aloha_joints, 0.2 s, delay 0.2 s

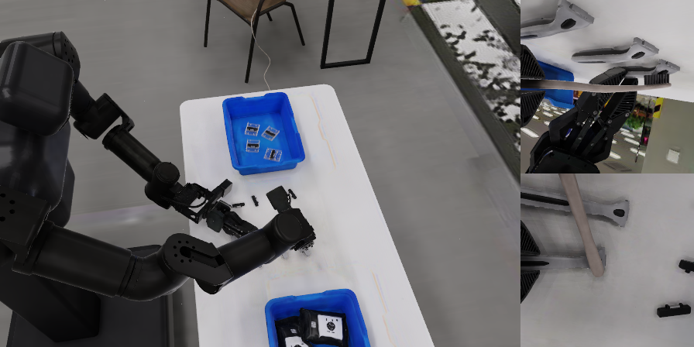R joints -64 -14 87 -43 -1 3 48, 582 -52 19, 17 34 -93, 92 27 27, 14. L joints -8 20 -49 -80 121 -1 -16, 459 -50 55, 77 -63 -13, 24 9 97, 10. Camera 377 -625 1163, 9 59 -81, 99 -16 0
[-0.148, 0.343, -0.853, -1.393, 2.104, -0.020, -0.277, 0.10, -1.124, -0.249, 1.511, -0.748, -0.013, 0.054, 0.831, 0.13]

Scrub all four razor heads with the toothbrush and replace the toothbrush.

[-0.185, 0.341, -0.848, -1.341, 2.128, 0.016, -0.280, 0.00, -1.124, -0.249, 1.511, -0.748, -0.013, 0.054, 0.830, 0.00]
